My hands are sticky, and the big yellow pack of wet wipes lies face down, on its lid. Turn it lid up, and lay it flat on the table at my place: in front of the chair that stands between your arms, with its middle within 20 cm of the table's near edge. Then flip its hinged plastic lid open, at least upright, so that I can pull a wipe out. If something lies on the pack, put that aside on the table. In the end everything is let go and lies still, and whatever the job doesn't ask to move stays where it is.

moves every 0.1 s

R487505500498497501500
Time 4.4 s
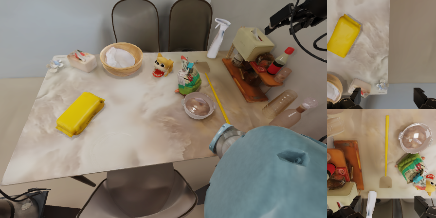C555 R596562376494587549401501485088 L358565338492589545401498485087

R473511500496495502500
R448521501492490503500
R428530501488486505500
R410537501485482506500
R399542501483480506500
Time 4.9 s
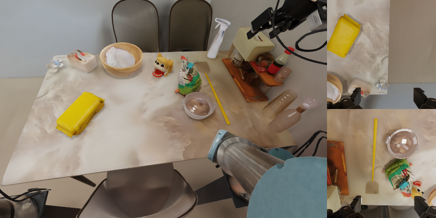C555 R583567376487590542403497477088 L358565338492589545401498485087

R392545500482479507500
R388545500482478507500
R386546499481478507500
R385546499481477507500
R384546499481477507500
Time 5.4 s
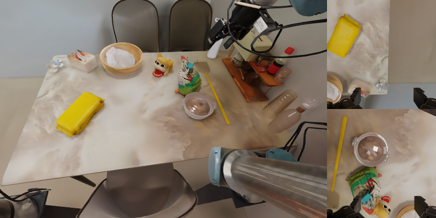C555 R547582377472594517412481455088 L358565338492589545401498485087

R384546499481477507500
R384546499482477507500
R384546499482477507500
R385546499482477507500
R385546499481477507500
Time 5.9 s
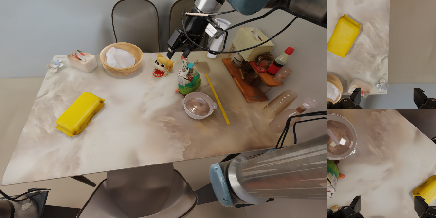C555 R515594377464593493425467442088 L358565338492589545401498485087

R385547499481477507500
R385547498481477507500
R385547498481478507500
R386548498481478507500
R388548499482479507500
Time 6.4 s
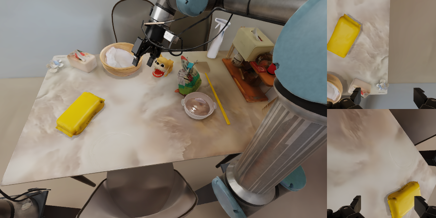C555 R478609378462585464445448434088 L358565338492589545401498485087

R389549499483480507500
R392551499484481507500
R393552499485482506500
R397553499486484505500
R400554499487485505500
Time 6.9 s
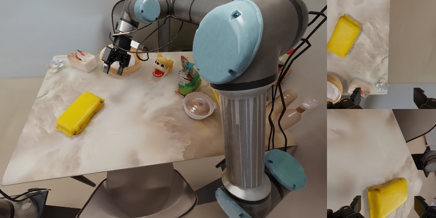C555 R445624378466575443462434435088 L358565338492589545401498485087

R413548498489487504500
R425543498491489504500
R447530498494492503500
R467520498496495502500
R482511498498497501500
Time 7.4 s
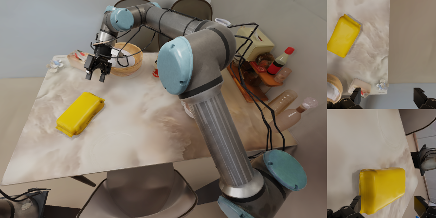C555 R426635378470569434471428437088 L358565338492589545401498485087

R491506499
R495503499
R497502499
R499501499
hold
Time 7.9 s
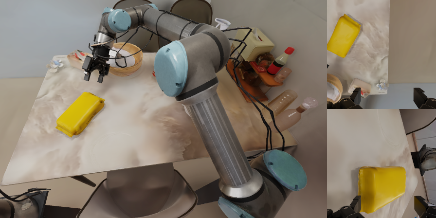C555 R423636378470568433472427438088 L358565338492589545401498485087

hold
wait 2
R498512498496501502500
R496523497492501503500
R493537494487501506500
R491550492484501507500
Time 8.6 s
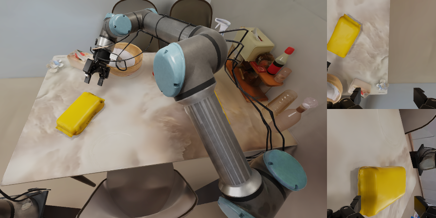C555 R422641377469563429474423442088 L358565338492589545401498485087

R489551485484501507500
R487550480486501507500
R487541477489501505500
R487534475493501503500
R488525475496500502500
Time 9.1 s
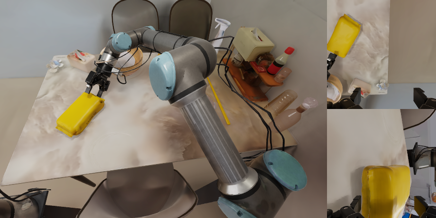C555 R419655371464551422479414453088 L358565338492589545401498485087

R489518477
R490512479
R491507481
R494503486
R496500491
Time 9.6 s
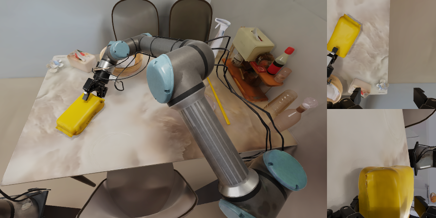C555 R416659365464550421479413454088 L358565338492589545401498485087

R497498495
R498498498
R499497499
R499497500
R499498500
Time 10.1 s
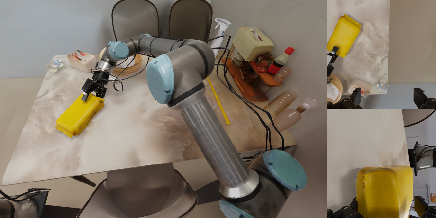C555 R415659364464550421479413454088 L358565338492589545401498485087

hold
hold
hold
hold
R500500501500500500460
R500500501500500500460
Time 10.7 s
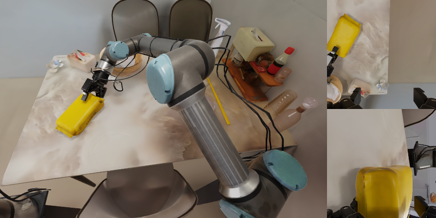C555 R415658364464550421479414454088 L358565338492589545401498485087

R501500501499500500460
hold
R501501500499500500460
R501502500500500500460
R501496500500501499460
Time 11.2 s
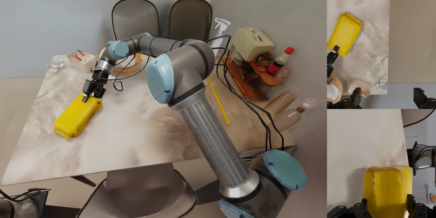C555 R415658364464550421480413455063 L358565338492589545401498485087

R501489500500500499460
R500478499502500499460
R500466499503500498490
R498456498505500498490
R498451497506500498460
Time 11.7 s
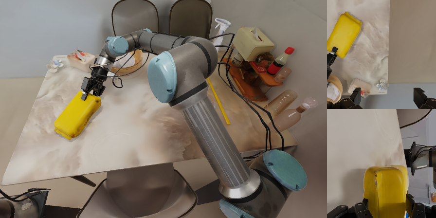C555 R415652364465552422478414453059 L358565338492589545401498485087

R499445495510500496460
R500441493514500494460
R508435487520502491460
R515430481525504488460
R527426472530509485460
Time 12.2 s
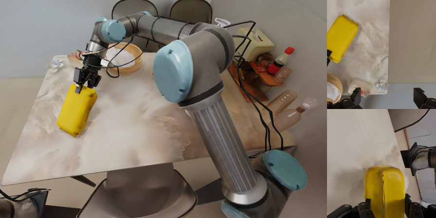C555 R416637362468563430472423443052 L358565338492589545401498485087

R537424465534514482460
R546429458536519479460
R553435454538523477460
R556446451538526475490
R557455450537527474490
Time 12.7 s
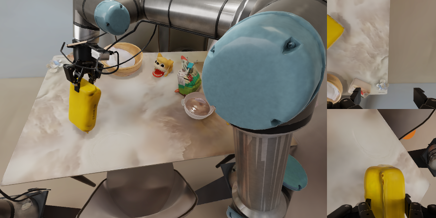C555 R431615349479592466445460427052 L358565338492589545401498485087

R556465451535529472490
R555472452533529470490
R552481454531530468490
R550487456529530466490
R548496459527529464490
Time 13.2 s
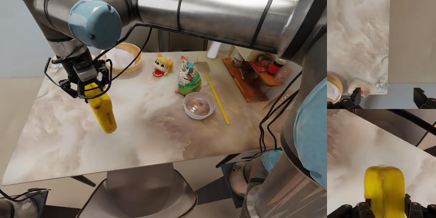C555 R447609334507600501418506442052 L358565338492589545401498485087

R545503463525529462490
R543515467523527460490
R541526470521526458490
R538540474519524456490
R536551476517523455490
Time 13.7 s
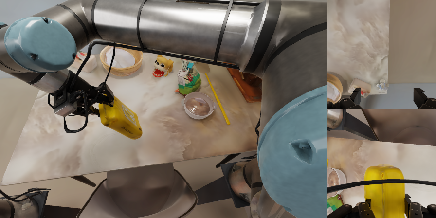C555 R460615324551585513419552473052 L358565338492589545401498485087

R530559480515518454490
R525563483513513453490
R516556488510508461490
R509547491507504468490
R504537495505502479490
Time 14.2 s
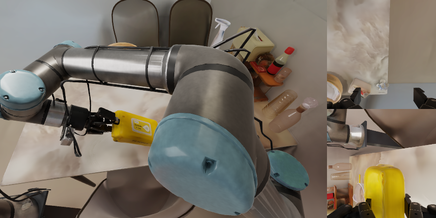C555 R467632320583554513447584491052 L358565338492589545401498485087

R501531497503501488490
R500527498502500494490
R500525499
R499518499
R500513499
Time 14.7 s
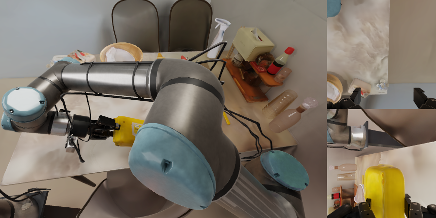C555 R467640319587547513454588493052 L358565338492589545401498485087

R500508499
R500504499
R500502499
hold
hold
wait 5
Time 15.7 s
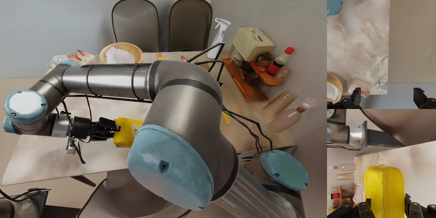C555 R467642319587547514454588493052 L358565338492589545401498485087

R503504501499500500536
R506509501499500500536
R502520501499500500536
R497528500500500500536
R494534500500500500536
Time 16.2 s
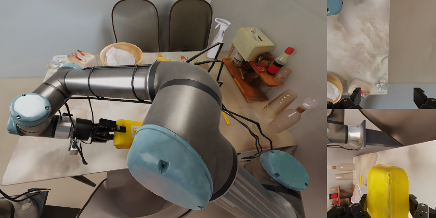C555 R467645319587547514454588492076 L358565338492589545401498485087

R493539499500500500520
R492536499
R492533499
R487524498
R481516497
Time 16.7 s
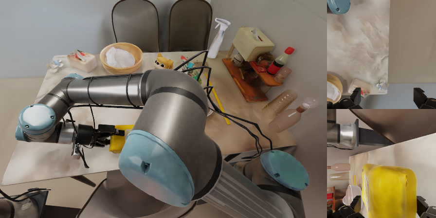C555 R465655319587547514454588492088 L358565338492589545401498485087

R476505496500501502500
R473496495499501504500
R479478495498500511500
R487463494497500518500
R505454494497500521500
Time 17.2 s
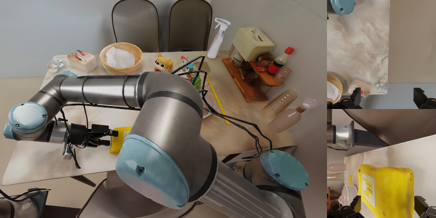C555 R459653317584553513448585491088 L358565338492589545401498485087

R520449494497500522500
R535460496497500516500
R545473497498500511500
R537484498499500506500
R527492499499500503500
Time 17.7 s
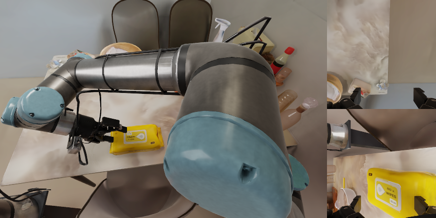C555 R468642316575566511435575489088 L358565338492589545401498485087

R516496500
R508498501
R503498501
R501498501
hold
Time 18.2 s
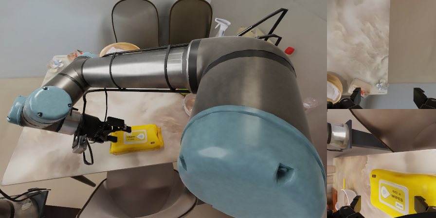C555 R471641316574566511435575489088 L358565338492589545401498485087

hold
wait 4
R505508501
R511516502500501500500
R515520502
R517521503
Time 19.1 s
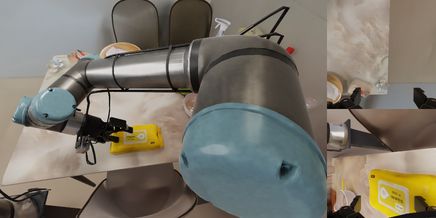C555 R473644316574567511434575489088 L358565338492589545401498485087

R515517502
R513513502
R512508502
R512504502
R512501502
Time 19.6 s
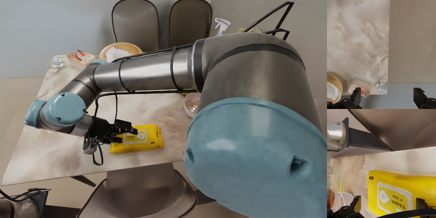C555 R476647317574567510434575490088 L358565338492589545401498485087

R512499502
R513496502
R513493503
R512489505
R511486507
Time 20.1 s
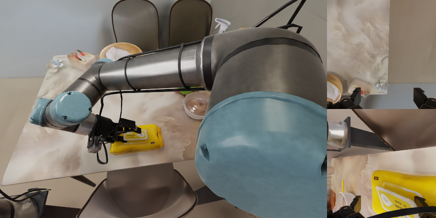C555 R480646318574567510434575490088 L358565338492589545401498485087

R508484513
R505483519
R501484525
R498485531
R496490533
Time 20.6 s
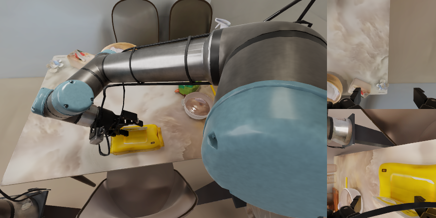C555 R481641324574567510434574490088 L358565338492589545401498485087

R495495533
R493495526
R491494519
R486481506
R481470496
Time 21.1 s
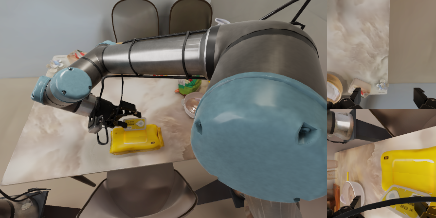C555 R478638331574567510434574490088 L358565338492589545401498485087

R477452487
R474439480
R475436479
R478438480
R484455485
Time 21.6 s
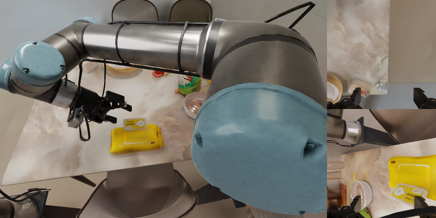C555 R471621326574567510434574490088 L358565338492589545401498485087

R490471490
R495485494
R498494496
R499498498
hold
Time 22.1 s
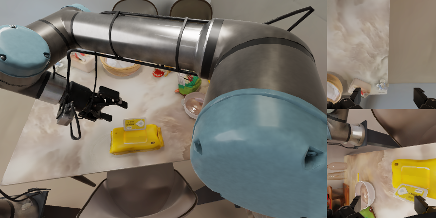C555 R469615324574567510434574490088 L358565338492589545401498485087

hold
R500502500
R500502500
hold
hold
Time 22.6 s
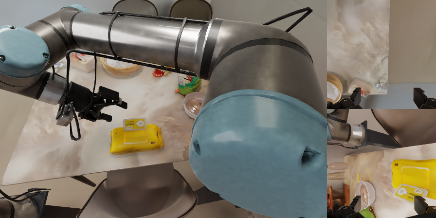C555 R469615324574567510434575490088 L358565338492589545401498485087

hold
hold
hold
hold
hold
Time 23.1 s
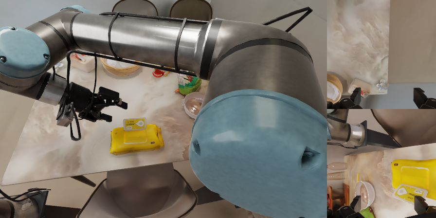C555 R469615324574567510434575490088 L358565338492589545401498485087

hold
hold
hold
hold
hold
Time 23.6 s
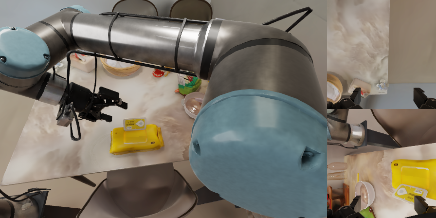C555 R469615324574567510434575490088 L358565338492589545401498485087

done
